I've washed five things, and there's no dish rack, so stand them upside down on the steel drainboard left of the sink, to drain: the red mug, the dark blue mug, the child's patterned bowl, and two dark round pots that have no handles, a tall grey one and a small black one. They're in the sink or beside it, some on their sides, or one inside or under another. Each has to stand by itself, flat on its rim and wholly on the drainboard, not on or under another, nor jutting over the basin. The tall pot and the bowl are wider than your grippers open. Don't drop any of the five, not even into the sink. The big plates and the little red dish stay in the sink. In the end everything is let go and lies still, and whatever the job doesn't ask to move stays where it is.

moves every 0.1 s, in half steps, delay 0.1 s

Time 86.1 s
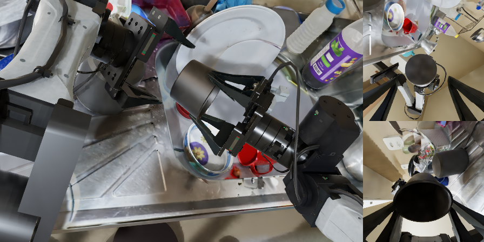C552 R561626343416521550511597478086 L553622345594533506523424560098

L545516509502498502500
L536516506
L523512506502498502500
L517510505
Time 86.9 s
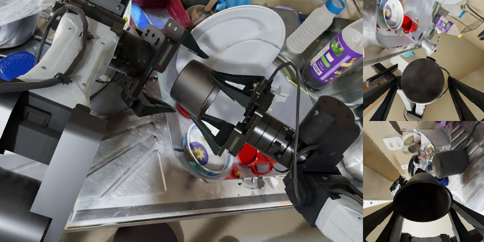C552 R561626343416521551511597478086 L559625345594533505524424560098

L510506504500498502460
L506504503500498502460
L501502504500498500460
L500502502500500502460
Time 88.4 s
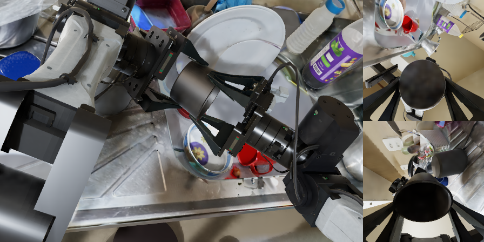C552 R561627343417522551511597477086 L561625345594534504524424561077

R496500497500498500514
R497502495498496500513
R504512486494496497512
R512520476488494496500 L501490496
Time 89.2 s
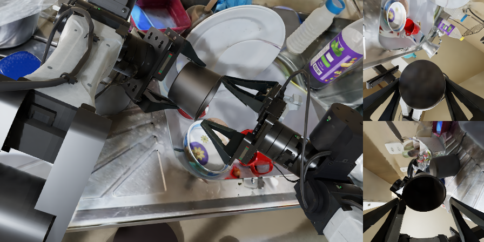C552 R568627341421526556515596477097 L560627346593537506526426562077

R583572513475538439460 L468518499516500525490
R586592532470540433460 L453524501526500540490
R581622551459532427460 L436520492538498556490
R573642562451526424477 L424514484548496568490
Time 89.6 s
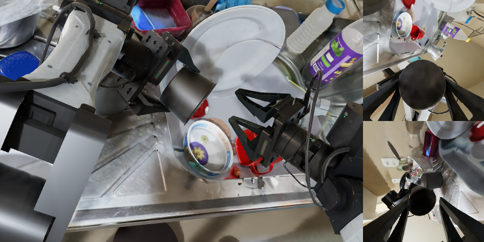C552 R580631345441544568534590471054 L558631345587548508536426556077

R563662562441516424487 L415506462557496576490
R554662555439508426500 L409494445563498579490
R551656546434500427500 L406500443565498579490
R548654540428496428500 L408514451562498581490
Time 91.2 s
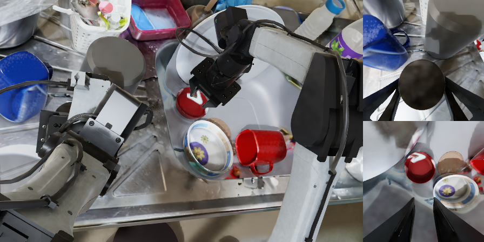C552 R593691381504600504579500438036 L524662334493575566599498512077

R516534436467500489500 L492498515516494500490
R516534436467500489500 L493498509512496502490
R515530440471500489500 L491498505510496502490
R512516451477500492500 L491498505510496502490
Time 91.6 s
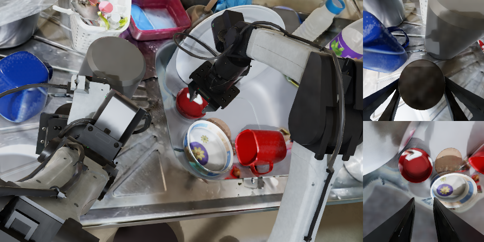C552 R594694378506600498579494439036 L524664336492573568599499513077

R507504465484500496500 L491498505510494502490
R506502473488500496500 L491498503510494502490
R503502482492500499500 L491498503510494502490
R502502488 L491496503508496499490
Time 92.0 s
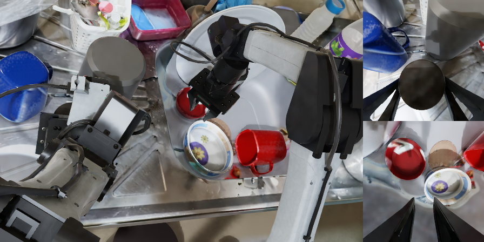C552 R595695374508599492579488439036 L524664336491572569599499513077

R501502494 L493496503504496499490
L496496501
L498496502
L498496502
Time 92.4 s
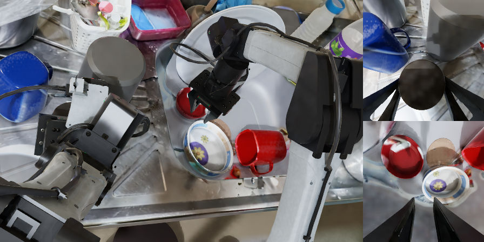C552 R595695373509599490579487440036 L524664336491570571599500514077

L500496502
L500496500
L502496500
L500496500
L500496500
hold
L500496500
hold
L502496500
L502496500
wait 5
R497510506504502501500 L500498502
R498518512506506501500
R502538514508508501500 L500500502
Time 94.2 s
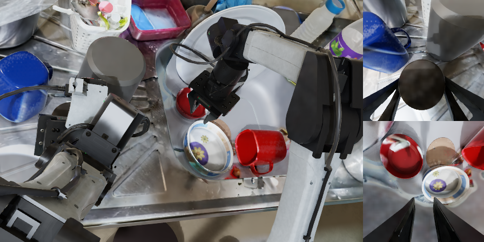C552 R595695372509599490579487440036 L523664336490570571599499514077

R503554517510510502500 L502504502
R504562511506510501500 L502504500
R505564509506510501500 L500504500
R505548509506508501500 L500506500500500500520
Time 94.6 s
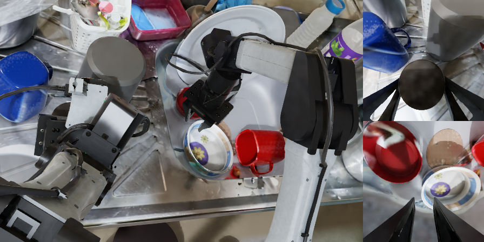C552 R596704371509599488578486440036 L523664336490570571599499514077

R505534507506508501500 L498508498500500502520
R504518513506508501500 L496506489498500502519
R504508515506508501500 L493506483493498503500
R504504515506508501500 L491494468491498505500
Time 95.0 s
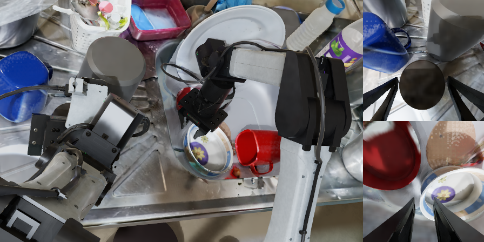C552 R596710369509599487578485440036 L523664336490570571599499515097

R504500515506508501500 L487486453487498508500
R504498515506508501464 L492466446489498506500
R504498515506508501464 L497450443489500506500
R504498515506508501486 L503446456493500503500
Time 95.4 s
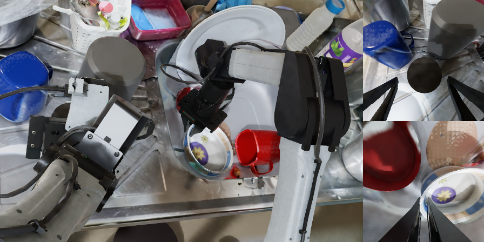C552 R596710369509599487578485439010 L523658331490570571599499515097

R504498513506506501495 L507442469498500502500
R504498513504506501495 L505460483
R504498511504506501495 L504480490497500504500
R504498513504504501495 L499496494
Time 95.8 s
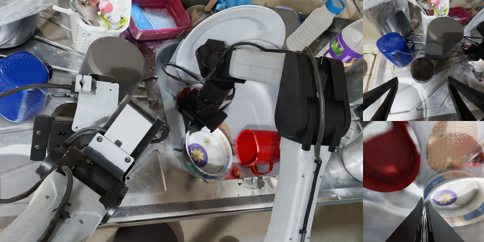C552 R596710370508599488577486438006 L524648327491568573599497515097

R504498513504504501495 L501502496
R502498512504504499495
R504498513504504499495
R504498513504504499495
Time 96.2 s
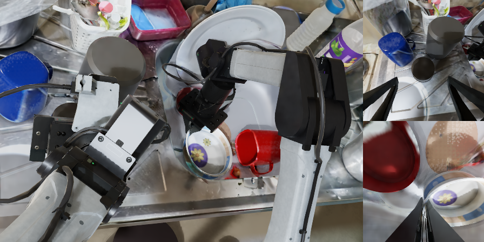C552 R596710370508599487577486438006 L524648327490569572599498515097

R502498512504504499495
R502498512504504499495
R504498513504504499495
R504498513504504499495 L500504500
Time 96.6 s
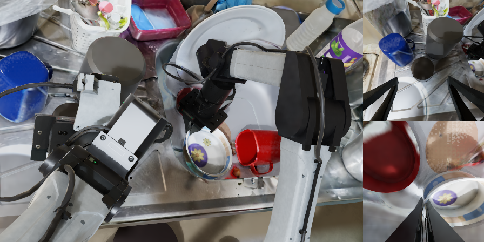C552 R596710370508599487577486438006 L524647327490569572599499515097

R502498512504504499495 L500506498
R502498512504504499495 L500506500
R502498512 L500506500
R502498512 L500506500
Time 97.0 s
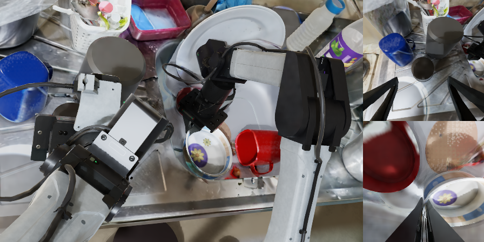C552 R596710370508599487577486438006 L524647327490569572599499515097

R502498512 L500506500
R502498512 L500504500
R502498512 L500504500
R502498512
R504498513
R502498512
R502498512
R502492512506502501495
R500486514506500501495
R492460523517496509495 L498504498498500500500
R487432534526490516495 L497508493496500501500
R476386539544482527495 L492500487491500503500
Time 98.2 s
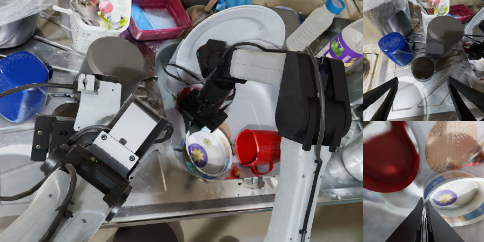C552 R596710369507599488577487438006 L524647327490569571599500515097

R466340549561476536495 L487494478485500506500
R452300549574470542495 L488462472481498503490
R442284550582466545495 L490430470480494497490
R430292532580462545495 L498410463474486484506
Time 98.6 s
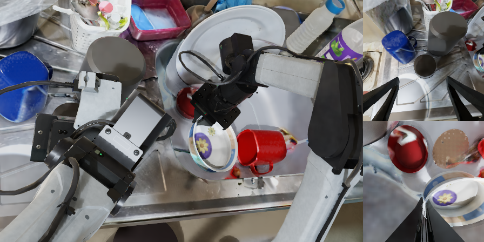C552 R592692371492599509582512443006 L524645325487573567599503515090

R423302516576458544495 L502408450468478471511
R413310501572456542495 L511420431456468459507
R402310491572456542495 L515438417443462453500
R393314471570454541495 L524456413435458447500
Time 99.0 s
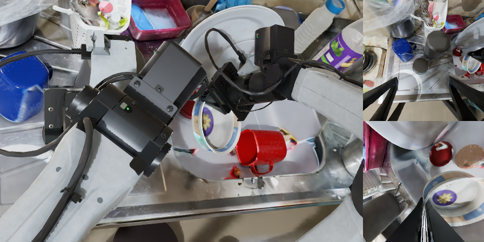C552 R583667370470589534583542463006 L527624324493579561596489526098

R383318456569450541495 L530466412430458445500
R381332433565448540495 L537476421430458441500
R381344419562448542495 L545478434433460439500
R380360400558446545495 L547496459435462437500
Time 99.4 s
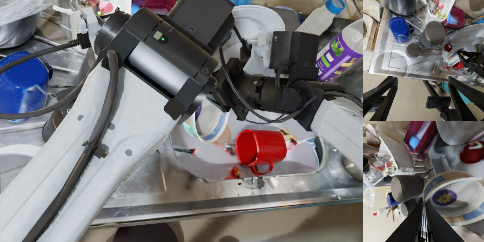C552 R567647360447573544578562491006 L532613319507591541583472548098

R380368388555446549495 L550510477437462436500
R388390387548444554495 L546534501437462434500
R396408389542444557495 L546548519440464432500
R420446415533452550495 L543562537440464432500
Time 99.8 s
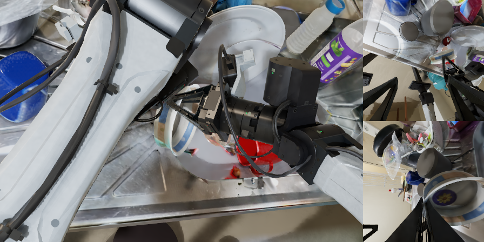C552 R548638338422552535561576521006 L537616321530594517558468575098

R437472436526460542495 L541572549442464432500
R459480463521472532495 L537582548443464435500
R473484482519482523495 L530588539445466439500
R477472492519486519495 L523570524453472450500
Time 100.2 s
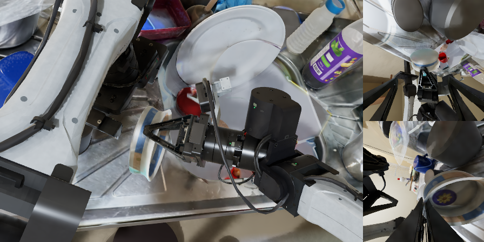C552 R543644329414545524551582526006 L538628330549587503536477591098

R481464495520490515495 L518552513462478460500
R482454499522490516495 L514526500474486470500
R482452499522490516495 L511514492481490477500
R484452500522492516495 L510508487487494482500
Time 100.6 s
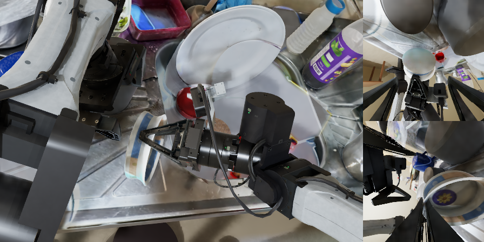C552 R543646328413544523549583526006 L539637335560580497523486596098

R484454500520492513495 L508506487488496486500
R484454500520492513495 L506504487488498486500
R484454500520492513495 L504502484488498486500
R486456500518492513495 L504502484488498486500
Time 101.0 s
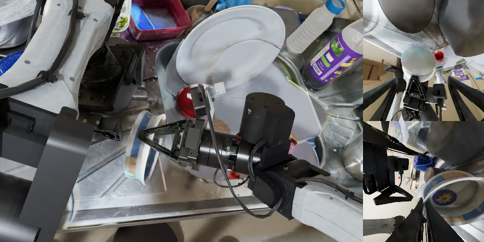C552 R542645328413543523548583528006 L539638335561579497521487597098

R490462500517494511495 L504504484488498488500
R494470501513496508495 L504502486489500490500
R498478502509498505495 L505502491493500493500
R500488502 L504502490495500495500
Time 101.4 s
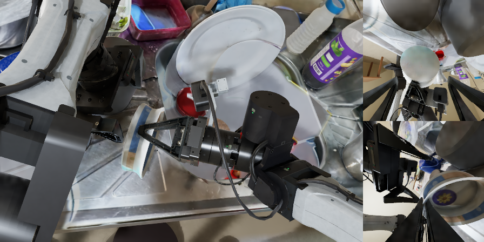C552 R541641327410537522543584534006 L539638334564576496520488597098

L501502492
L499502496
hold
hold
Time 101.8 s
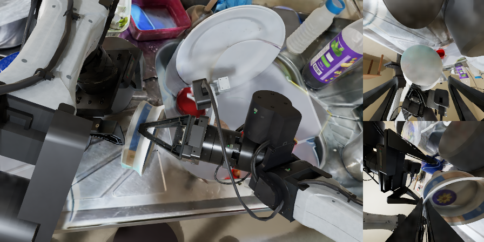C552 R540640327410536522542584535006 L540638333566575494520490598098

L501502494493500503500
L505506491489502504500
L515514494485502504500
L524516500485504506500
L530514505489504504500
L534514503493506505500
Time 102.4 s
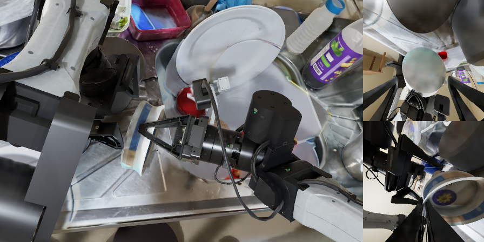C552 R540640327410536522542584535006 L541642333565575488520498598098

L526510500495506503500
L520508501
L512502502
L510498502
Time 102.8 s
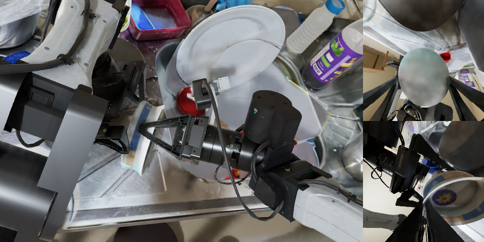C552 R540640327410536522542584535006 L544645333564575484522502598098

L510496502
L510496502
L510496502
L510498502
L508498503
L508496503
L506496503
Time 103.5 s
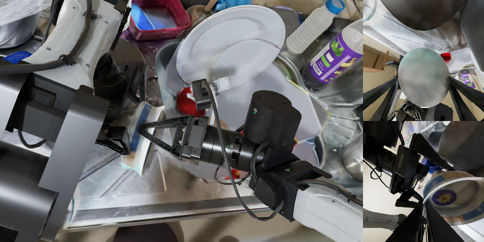C552 R541640327410537522542584535006 L544645333564575484521503598098

L506496503
L504496503
L504496503
L502498502
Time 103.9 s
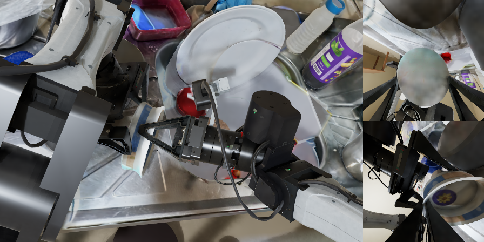C552 R541640327410537522543584535006 L545645333563576484522502598098

hold
hold
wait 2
L500498502500500500460
L500498502500500500460
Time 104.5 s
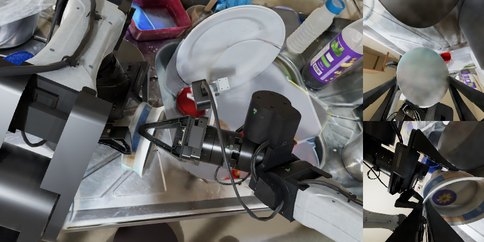C552 R541640328410537523543583534006 L545645333563576485522502598091

R494494497 L503498496498502498460
R486488486503490505495 L509498495499504496460
R486488486501490506495 L510498500501502496460
R487486482501488508495 L514496502501502492467
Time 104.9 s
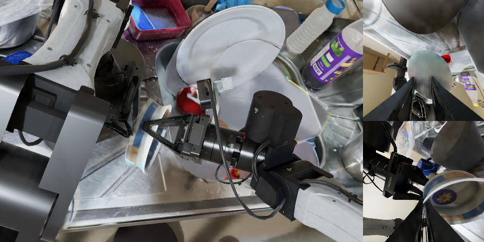C552 R543642330413540528548582533006 L543646333560578484521504598026

R483484479499486508495 L516494504502502490483
R481484477498484510495 L519492505504502490500
R481484477498484510495 L519492505504502488500
R481484477498484510495 L519492505504502488500
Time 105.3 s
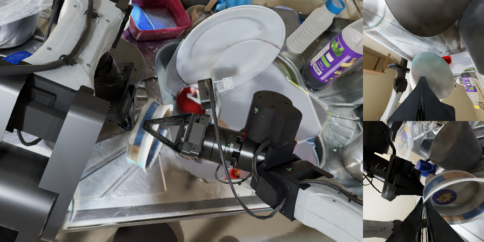C552 R543642331413541530549581532006 L542646332559579483521504598000

R481484477498484510495 L519492505504502490500
R481484477498486510495 L519492505502502490500
R481484477498484510495 L519492505502502490500
R481484477498484510495 L519492505504502490500
R481484477498486510495 L519492505504502488500
R481484477498484510495 L519492505504502488500
R481484477498486510495 L519492505504502490500
R483484477498486510495 L519492505502502490500
R481484477498486510495 L519492505502502490500
R481484477498484510495 L514492504502502490500
R483484477498486510495 L510492502502504490500
R481484477498484510495 L500486500500504490540
R481484477498486510495 L492482501500504490540
R485486481499488508495 L484476501497502491540
R493490493499496506495 L476476498493500495540
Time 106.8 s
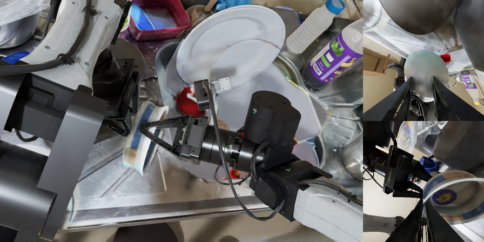C552 R541641328411538525545582535006 L542644334561578484523501597044

R498494500 L477476503495498495540
R505502505 L476478500494498497532
R508508511499508496495 L476490496494498501516
R510510512499508496495 L472498496491496505506
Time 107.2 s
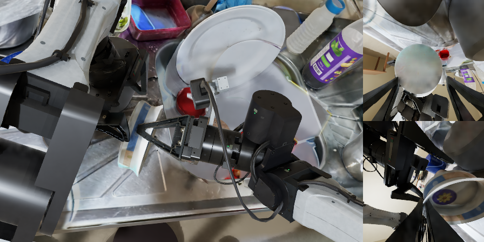C552 R539638326408534520540584537006 L542639335565575485525498597095

R510512512499508494495 L471506493491496507500
R509510509499508496495 L471508491491496507500
R507510509499506496495 L471508491491496507500
R507510507499506496495 L473508494491496507500
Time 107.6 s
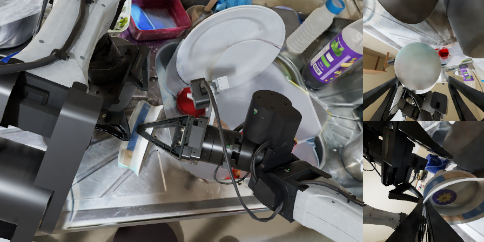C552 R539638326408535521540584537006 L542638335565574485525498597098

R505510505497504495495 L477508494493496507500
R506508503 L484508496495498507500
R504508501 L491506495499500506500
R502504500 L492506497
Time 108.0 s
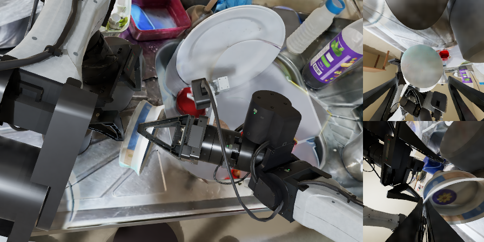C552 R540639327409536522542583536006 L540639335565574484523501597098

L494504499
L496502499
hold
hold
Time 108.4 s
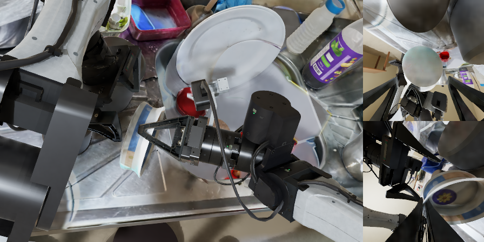C552 R540640327410537522543584534006 L539639335563576484523502597098

hold
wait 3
L508504503504500499500
L515508510508502499500
L525516508512504498500
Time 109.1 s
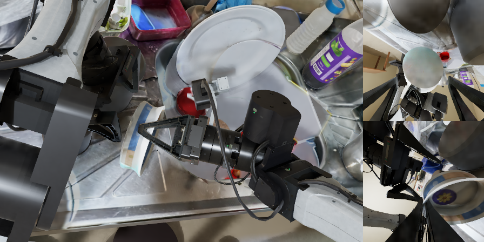C552 R540640327410537522543583535006 L539640335563576483523502597098

L538520506516506499500
L538526500514506498500
L541520498514506498500
L530508503512502498500
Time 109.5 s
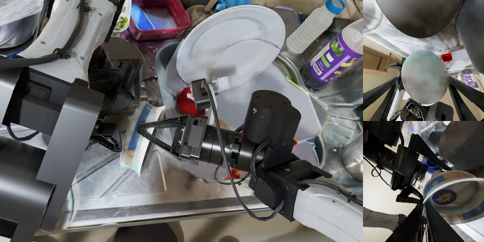C552 R540640327410537522543583535006 L542646333562576482526502596098

L521502505510500498500
L520492503509500497500
L518490501509500497500
L518486501509500497500
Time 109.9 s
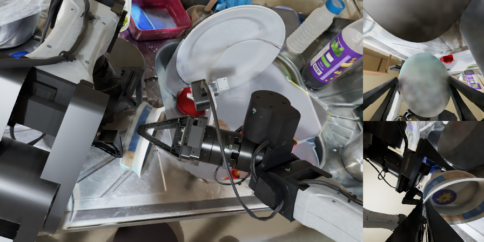C552 R540640327410538522543583534006 L543649333562576482527500596098

L516484500506498499500
R500496502 L516482502507498497500
L516480502507498497500
L514482502507500497500
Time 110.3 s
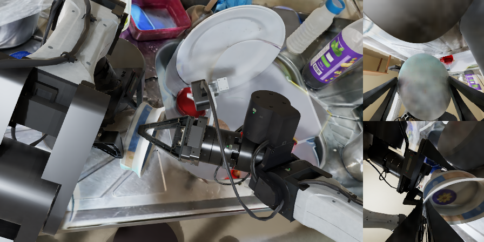C552 R540640327410538522543583534006 L543650333562577483527500596098

L512484500507500497500
L509488497
L509490497
L509492495
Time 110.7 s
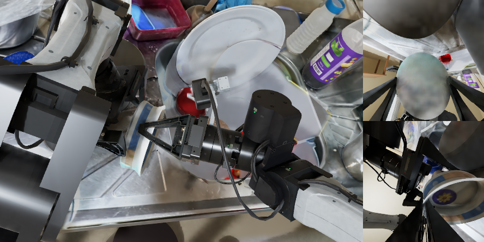C552 R540640327410537522543583535006 L544648334562577486525497597098

L507494495
L507494495
L507494495
L507494495
L507494495
L507494497
L507494497
L505494497
L503492492496502497500
L500488488494504497500
L496476489494502497500
L492466489494502499500
L493456491
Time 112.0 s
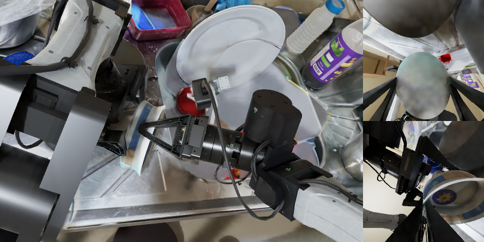C552 R540639327409536522542584536006 L544647333562578486525497597098

R502504502 L495452493496502497500
R502506502 L497460493
R502506502 L490480498500498502500
R502506500 L478500509501496508500
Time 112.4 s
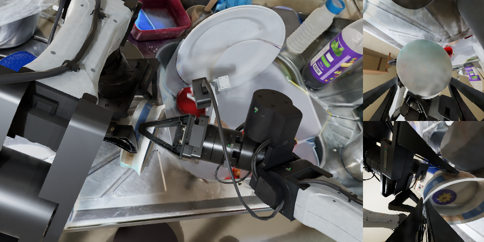C552 R540639327409536522541583536006 L547639331566574483528496596099

R500506500 L473510516500494510500
R500506498 L473514518500494512500
R500506498 L471514518500494512500
R500506498 L471516518500494512500
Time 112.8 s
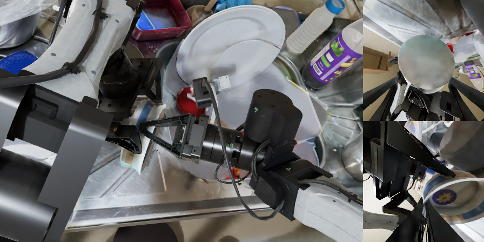C552 R540639328410536523542583536006 L548638331567573483529496596099

R500504498 L471518518502494512500
R500504498 L471518518502494512500
R502504498 L473518516502494512500
R500504498 L475516514502496512500
R500504498 L478516513500496510500
